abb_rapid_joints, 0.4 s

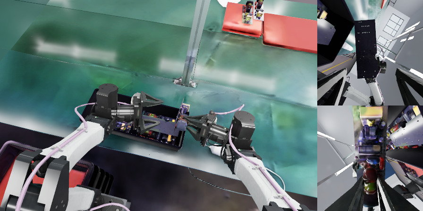R joints 8 88 40 22 -64 98, 328 -33 201, 26 94 -19, -56 -2 -83, 22. L joints 0 86 41 15 67 -90, 334 73 209, 33 -93 -19, 50 0 86, 87. Camera 53 4 814, 45 11 -89, 23 -97 0
T_ROB_R: MoveAbsJ [8.0,88.1,39.8,22.0,-64.2,98.1], vmax, fine, tool0;
T_ROB_R: g_MoveTo 21.5;
T_ROB_L: MoveAbsJ [-0.2,85.8,40.6,14.7,67.5,-89.9], vmax, fine, tool0;
T_ROB_L: g_MoveTo 87.3;

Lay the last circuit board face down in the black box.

T_ROB_R: MoveAbsJ [10.0,88.1,39.1,30.8,-65.3,102.7], vmax, fine, tool0;
T_ROB_R: g_MoveTo 0.0;
T_ROB_L: g_MoveTo 88.4;
